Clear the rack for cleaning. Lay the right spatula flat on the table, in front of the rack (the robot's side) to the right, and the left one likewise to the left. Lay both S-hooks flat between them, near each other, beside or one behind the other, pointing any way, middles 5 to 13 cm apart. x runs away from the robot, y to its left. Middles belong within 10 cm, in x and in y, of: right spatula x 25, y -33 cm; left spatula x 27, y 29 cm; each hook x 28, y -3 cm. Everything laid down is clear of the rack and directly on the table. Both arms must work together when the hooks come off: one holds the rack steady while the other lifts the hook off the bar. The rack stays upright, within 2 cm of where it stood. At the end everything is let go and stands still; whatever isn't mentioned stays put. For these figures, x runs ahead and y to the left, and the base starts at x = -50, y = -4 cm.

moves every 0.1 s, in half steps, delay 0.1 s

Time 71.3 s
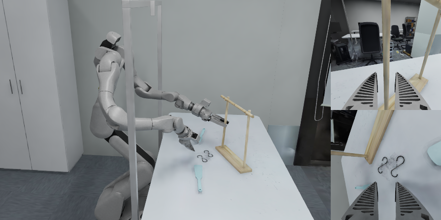C520 R550720679540568562459573446049e435647608 L606694703588535466464500407050e463649792 E500533

R489452487 L447462522
R487452485 L441462522
R485456485 L443464520
R489476491 L463480513
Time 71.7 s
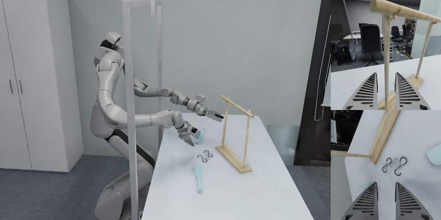C520 R549711677540567562459574446049e434645605 L597686707588535467464500407050e457649797 E500533

R492492495 L480494505
R496498498 L492500503
hold
hold
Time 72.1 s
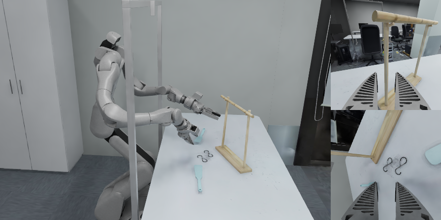C520 R548708676540568562459573446049e433643603 L593684708587535466464500407050e454649800 E500533

hold
hold
hold
hold
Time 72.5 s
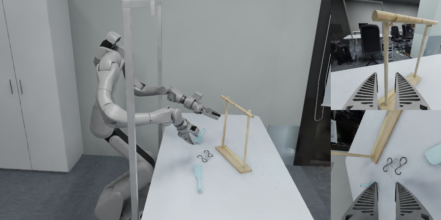C520 R548708676540568562459573446049e433643603 L593684708587535466464500407050e454649800 E500533

hold
hold
hold
hold
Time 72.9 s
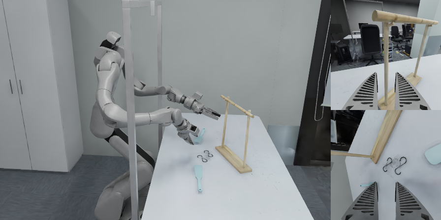C520 R548708676540568562459573446049e433643603 L593684708587535466464500407050e454649800 E500533

hold
hold
hold
hold
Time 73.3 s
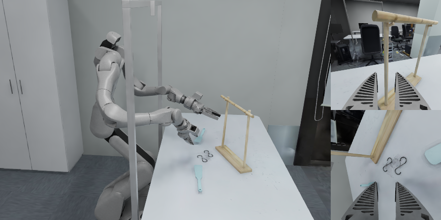C520 R548708676540568562459573446049e433643603 L593684708587535466464500407050e454649800 E500533

done
